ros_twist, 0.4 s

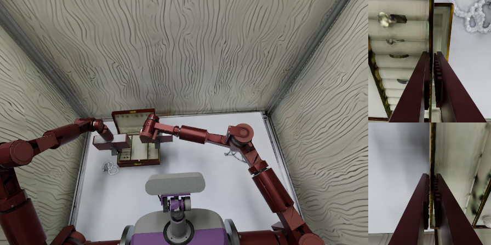R 499 105 105, 3 4 -100, -1 100 4, 4. L 470 317 109, 0 0 -100, -1 100 0, 3. Camera 52 -20 1142, 48 -2 -87, -6 -100 -1

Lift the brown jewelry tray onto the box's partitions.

right_twist: {linear: {x: 0.004, y: 0.012, z: -0.003}, angular: {x: 0.01, y: 0.00, z: 0.02}}
right_gripper: {position: 0.000}
left_twist: {linear: {x: 0.002, y: 0.012, z: -0.001}, angular: {x: 0.00, y: 0.00, z: 0.00}}
left_gripper: {position: 0.000}
